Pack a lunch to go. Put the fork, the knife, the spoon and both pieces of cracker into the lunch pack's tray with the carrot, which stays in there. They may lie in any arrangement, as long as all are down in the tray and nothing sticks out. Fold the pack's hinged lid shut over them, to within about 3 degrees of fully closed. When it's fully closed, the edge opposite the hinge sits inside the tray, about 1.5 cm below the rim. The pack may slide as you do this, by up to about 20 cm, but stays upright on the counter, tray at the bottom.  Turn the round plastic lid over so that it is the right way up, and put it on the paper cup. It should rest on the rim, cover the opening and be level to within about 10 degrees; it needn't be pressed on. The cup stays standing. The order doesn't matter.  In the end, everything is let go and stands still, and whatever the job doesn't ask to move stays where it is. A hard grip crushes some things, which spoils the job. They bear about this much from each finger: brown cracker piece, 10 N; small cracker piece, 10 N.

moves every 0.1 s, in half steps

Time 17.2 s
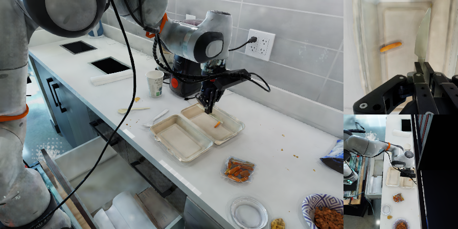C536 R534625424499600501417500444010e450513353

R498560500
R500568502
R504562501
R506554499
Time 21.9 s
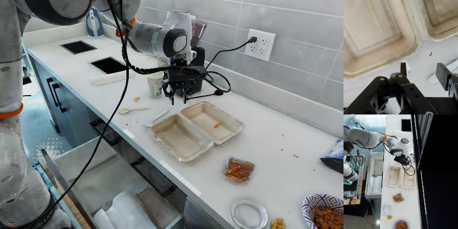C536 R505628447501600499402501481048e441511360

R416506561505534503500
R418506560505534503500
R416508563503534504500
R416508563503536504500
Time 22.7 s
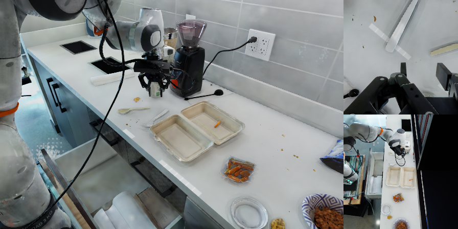C536 R481629464502600500401502515048e435511366

R424516569501534504500
R428518571501534504500
R434518571500532502500
R452516558500524502500
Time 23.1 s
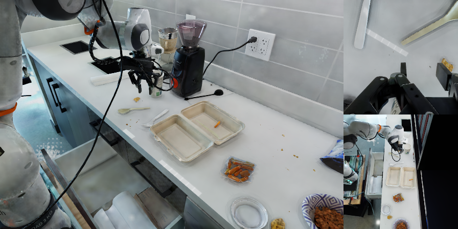C536 R469630472501600501405501531048e432512369

R463516552500520502500
R472514546498518502500
R476514545498516502500
R477514541498514500500
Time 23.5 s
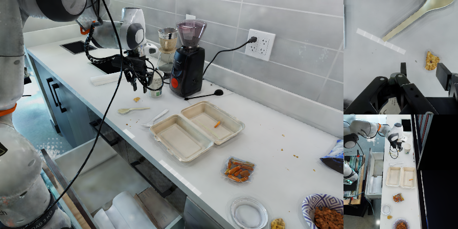C536 R463630476501600502408500539048e432513372

R480514536498512500500
R486512531498510500500
R489512529496508501500
R491512526496506501500
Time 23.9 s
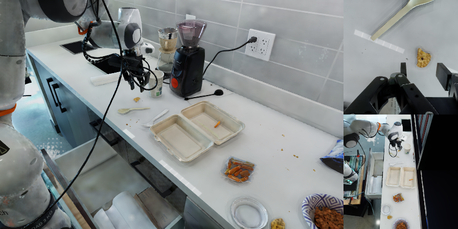C536 R460631479501600502410500544048e431514373

R491512526496506501500
R490512524496506501500
R495510519496504501500
R499510516
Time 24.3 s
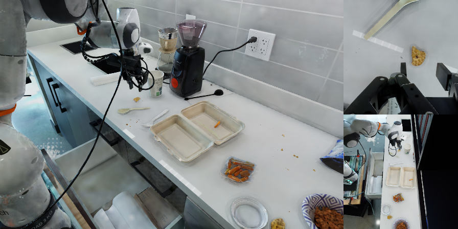C536 R458631481501600502411500546048e431515374

R503510514
R504510511
R504510511
R504510511
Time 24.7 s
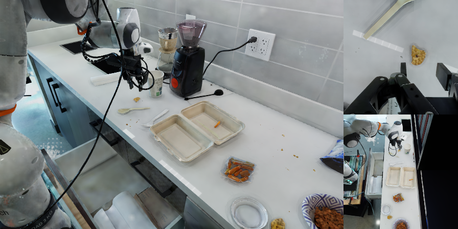C536 R458631481501600502411500546048e431515375

R502510510
R501508506
R501504504
hold
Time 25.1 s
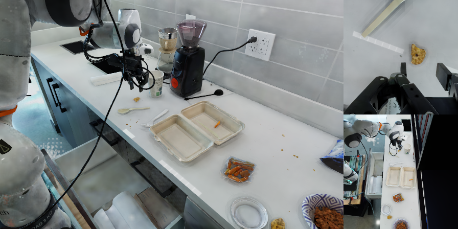C536 R459633483501600500411500546048e432517377

hold
R500496498
R499496496
R499498496
R499498496
R499498496
R499498496
R499498496
R495522493500498500500
R492544489500494500500
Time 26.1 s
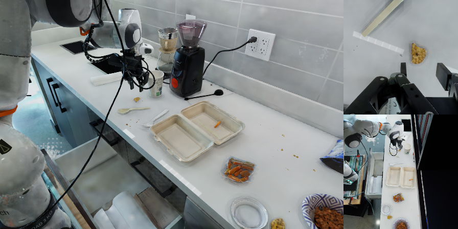C536 R459633483501600500411501546048e432517377

R492562489
R495572497
R498564502
R501552506
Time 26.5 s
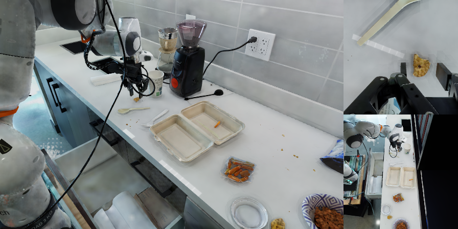C536 R458641481500600498410501545048e433519379

R501534508
R500520508
R500512508
R500508508
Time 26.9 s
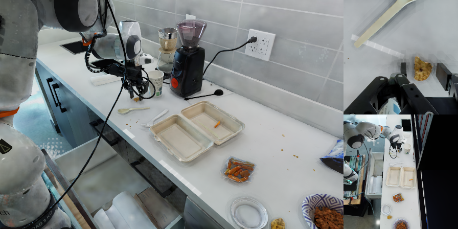C536 R458643481500600498410501544048e434520380

R499508506
R501508504
R500508500
R500504500
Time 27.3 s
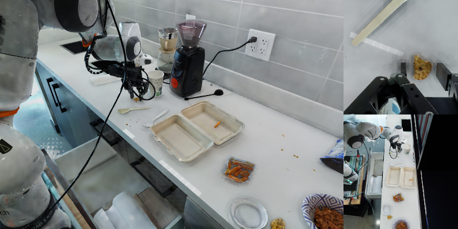C536 R458644482501600500410501544048e434520380

R500502500500500500479
R500500500500500500479
R500498500500500500482
R500498500500500500493
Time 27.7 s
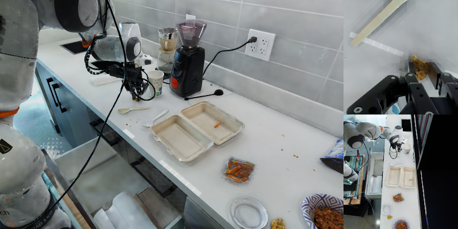C536 R458644482501600500410501544027e434520380

hold
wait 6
R500478500
R500458500
R500426500
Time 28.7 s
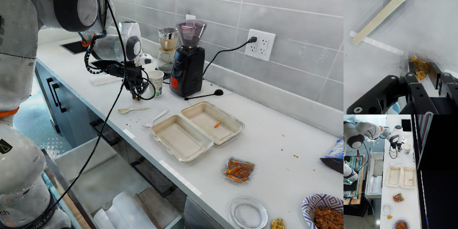C536 R458643482501600501410501544027e433519379

R500400498
R495414495
R491440494
R486472492497498507500
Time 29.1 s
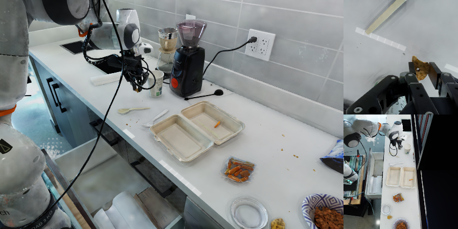C536 R460632482504600502410503545027e431516376

R484490493495498507500
R484498493496498509500
R489496496497500507500
R494494501
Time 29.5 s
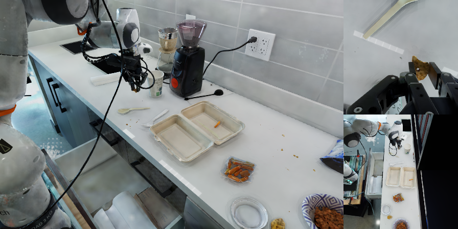C536 R458632481501600500410501544027e431516376

R500494502
R502496502
hold
hold
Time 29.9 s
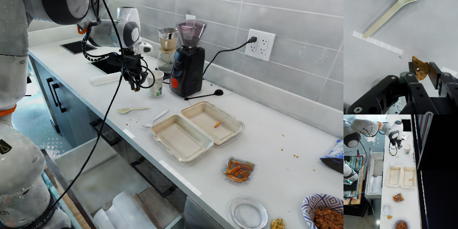C536 R458631482500600500410500544027e431516375

hold
hold
hold
R511466496
R524430489500504500500
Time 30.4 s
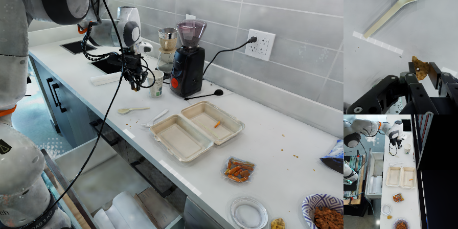C536 R458629481500600500410500544027e431515375

R548428475500508500500
R568442463502512500500
R581466452500516498500
R562488460500512498500
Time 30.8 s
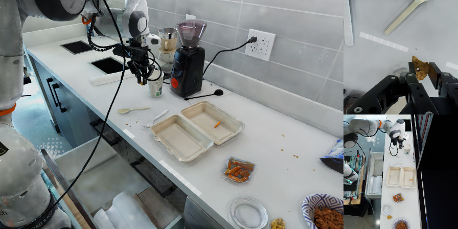C536 R468621478500600500413500550027e432513371

R561498458500512498500
R563500456500512498500
R574498449500514498500
R559498456500512498500
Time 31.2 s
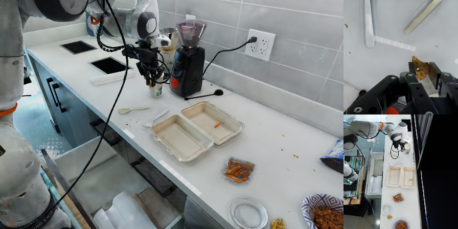C536 R478621473500600500417500555027e434513369

R562496454500512500500
R564496451500514500500
R574496447500516498500
R557496457500512498500
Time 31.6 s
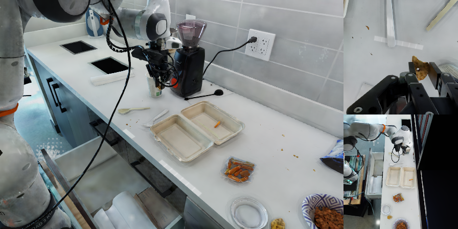C536 R489621467500600500421500561027e436513368

R559494456500512498500
R563494456500512498500
R574492451500514498500
R560494462500512498500
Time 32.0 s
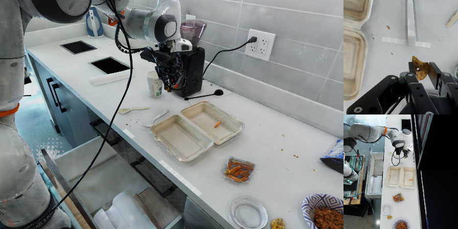C536 R499621461500600500425500566027e438513366

R564494461500512500500
R568494463500514500500
R580494459500516500500
R565496469500512498500
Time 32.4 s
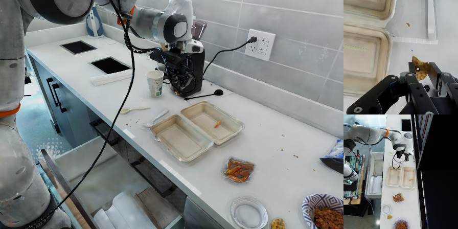C536 R508619455500600500429500571027e440513365

R568500471500512498500
R572504470500512500500
R583506466500514500500
R569506475500512500500
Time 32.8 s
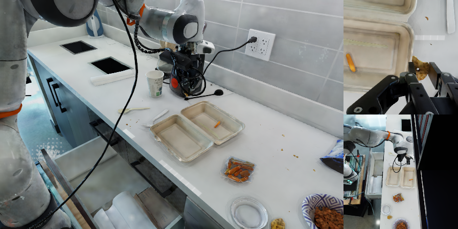C536 R518618449500600500434500575027e443514364

R572506472500512500500
R574506472500514500500
R585506468500516500500
R569506477498512498500
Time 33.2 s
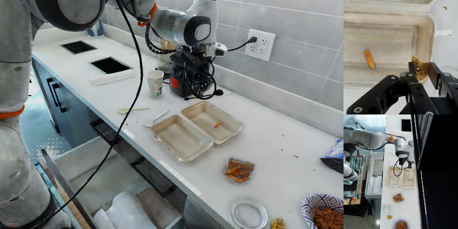C536 R528618444500600501439500580027e446515363

R567528477498510498500
R563548480498510500500
R552550486500508500500
R541566492500506498500
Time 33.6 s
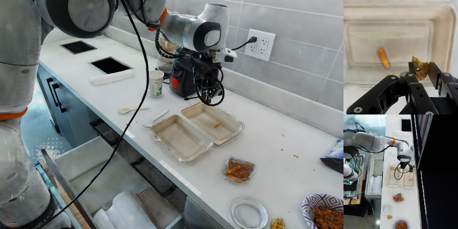C536 R535623440499600499443500582027e450519364

R531574500
R522564508
R518562509
R518554507
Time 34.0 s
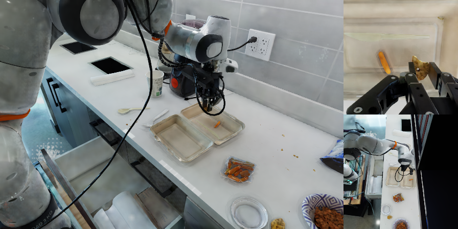C536 R537632440498600499444500583027e454522366

R515548505
R515544503
R513538504
R513534502
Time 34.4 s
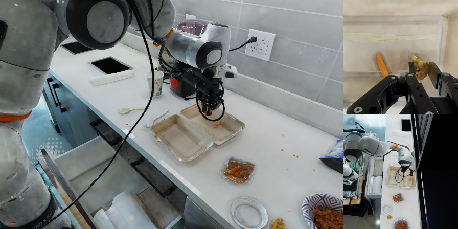C536 R537637440498600500444499583027e455524367

R513530502
R512528500501502494500
R512528500501502494500
R512528500501502494500
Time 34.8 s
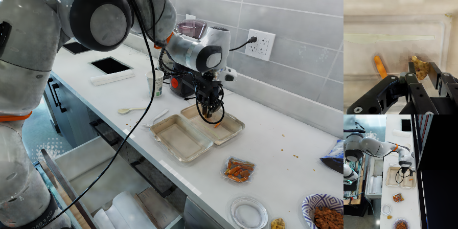C536 R537640440498600500444499583027e456525368

R510522500
R510518500
R510512500
R510510500501500494500
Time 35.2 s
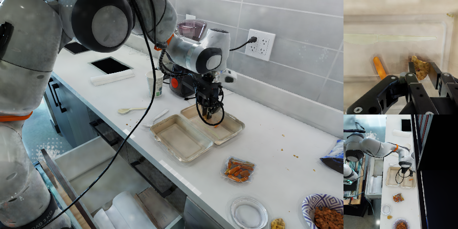C536 R537641440498600500444499583027e456526368

R510510500501500494500
R510510500501502494500
R506510499
R502508498
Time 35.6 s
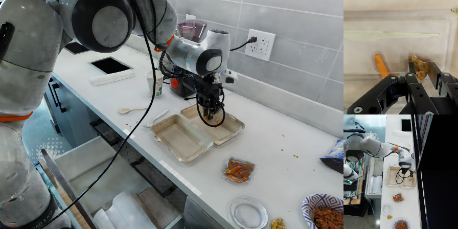C536 R539642440500600500444500583027e456526368

R498504498
hold
hold
hold
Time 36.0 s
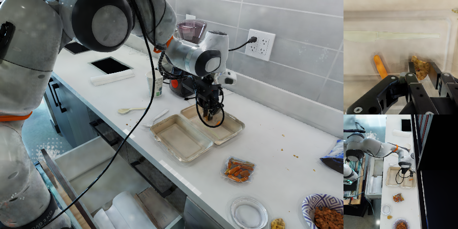C536 R538643440501600500444500583027e456526369

R500496498
R500496498
R500496498
hold
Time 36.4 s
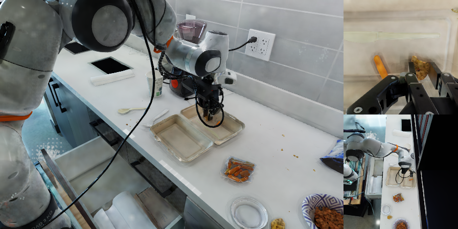C536 R539643440501600500445500583027e456526369

hold
hold
R500496498500498500508
R500496498500498500508
R498498498498498500505
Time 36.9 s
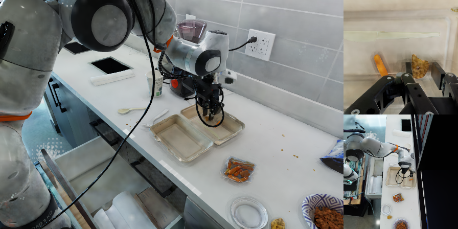C536 R539642440501600500445500583035e456526369

hold
R497458496
R495416497
R464396505498502500500
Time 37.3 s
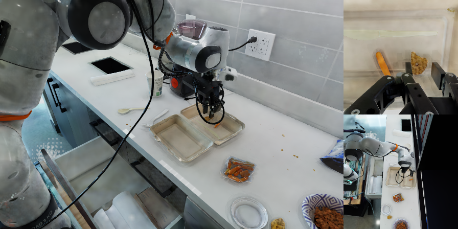C536 R539637440501600501445500583035e454524368

R433390513498506502500
R408426519498510502500
R392464520498512502500
R388492519498514502500
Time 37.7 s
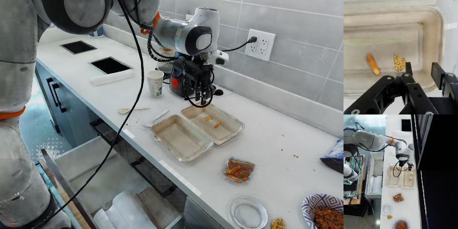C536 R528625444501600500448501585035e447517365

R414506510498510502500
R423506511500510500500
R423504514502512500500
R414502518502512500500
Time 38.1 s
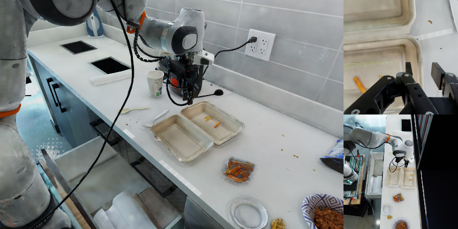C536 R515626446500600499453501588035e441513364

R430500517502510500500
R426498518502510498500
R424498520502512498500
R415500522502512498500
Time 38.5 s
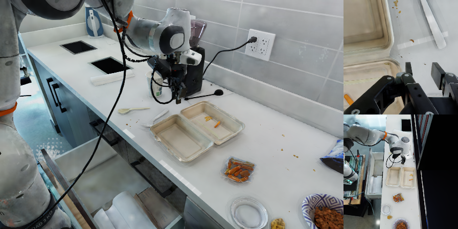C536 R503627449500600499457501590035e437511363

R432500519502510498500
R428498520502510498500
R426498520502510498500
R417498522502512498500
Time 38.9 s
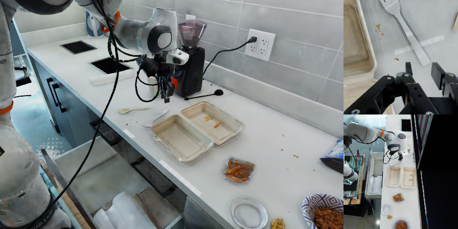C536 R492627451500600499462501592035e432509362

R434498518502508498500
R430498519502510498500
R428498520504510497500
R423500523504512497500
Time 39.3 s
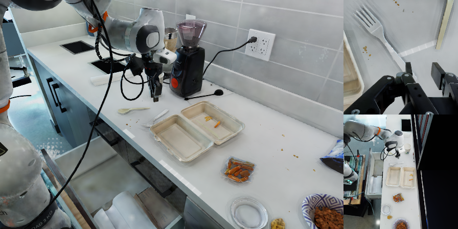C536 R480627454499600499466501594035e429507361

R435498520502510498500
R441498519502508498500
R452496517502508498500
R458496516502506498500
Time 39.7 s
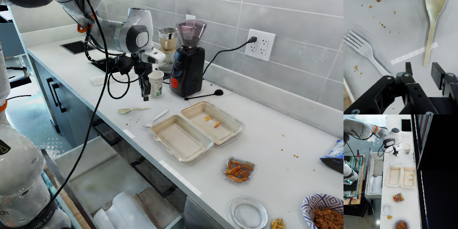C536 R471628456499600499470501595035e426506361

R464498515502506498500
R470498516502506498500
R476498515
R480496514
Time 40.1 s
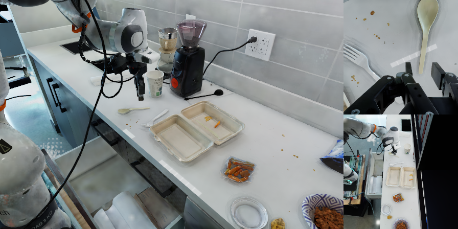C536 R466628457499600498472501596035e424506361

R482496514
R482496514504504497500
R482496514
R486496513
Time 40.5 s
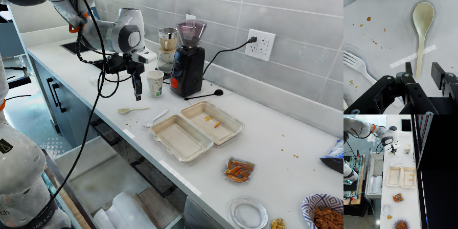C536 R463628458500600499473501596035e424505361

R492496510
R496496509
R500496508
R500496510
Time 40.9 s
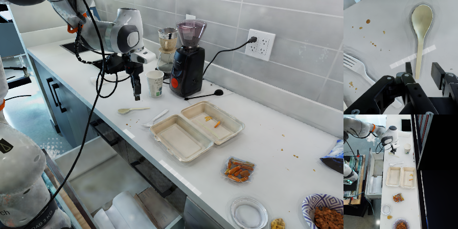C536 R462628458500600499474501596035e423505360

R500496510
R500496508
R499498506
R501498504
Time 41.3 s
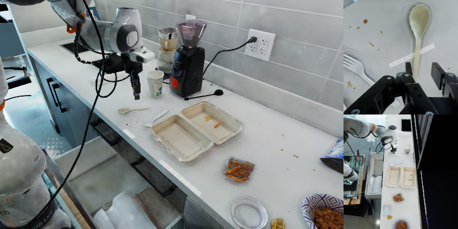C536 R462627459501600500474500597035e423505360

hold
hold
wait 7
R492526500
R484546499498498500500
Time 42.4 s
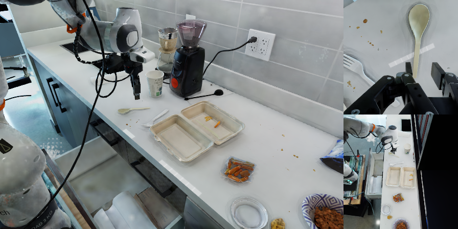C536 R462628459501600500474500597035e423505361

R479558498
R481566497
R487564498
R494556499
